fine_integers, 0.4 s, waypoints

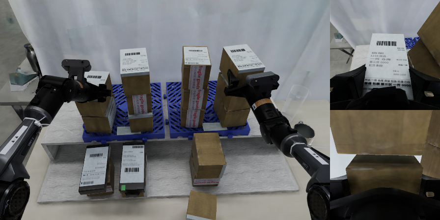R 482 -260 377, 98 16 10, -16 99 -1, 77. L 462 227 317, 72 -8 -69, -10 -100 1, 78. Camera -131 0 828, 71 -1 -71, -2 -100 0
48223,-25972,37734,-1231,14676,1219,7748,46182,22658,31717,28481,-1346,12077,7777

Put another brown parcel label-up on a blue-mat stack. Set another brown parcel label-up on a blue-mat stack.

48470,-26475,36474,-1018,14733,1145,5956,46404,22570,30259,28553,-1362,11836,5986
